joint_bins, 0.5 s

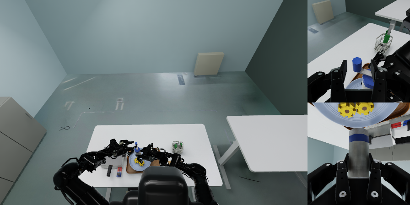R joints 57 1 22 73 -121 30 -4, 411 144 163, 40 73 -55, -88 48 1, 41. L joints -105 56 51 -97 76 22 -24, 431 165 272, 54 -72 -43, -80 -60 0, 46. Camera -54 -2 1239, 69 1 -72, 0 -100 -2

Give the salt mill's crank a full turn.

128 128 128 128 128 128 128 59 135 115 123 134 123 131 133 120
